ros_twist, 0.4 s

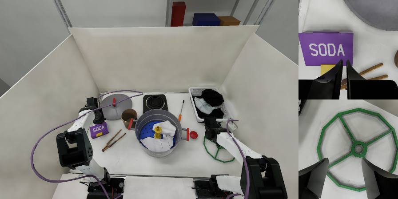R 274 -396 91, 32 -72 -62, -91 -42 3, 62. L 367 415 105, 41 19 -89, 42 -91 0, 5. Camera -75 35 873, 65 4 -76, 3 -100 -2

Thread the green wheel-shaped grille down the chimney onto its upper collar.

right_twist: {linear: {x: -0.021, y: -0.025, z: -0.031}, angular: {x: 0.04, y: -0.02, z: -0.23}}
right_gripper: {position: 0.062}
left_twist: {linear: {x: 0.000, y: 0.000, z: 0.000}, angular: {x: 0.00, y: 0.00, z: 0.00}}
left_gripper: {position: 0.005}
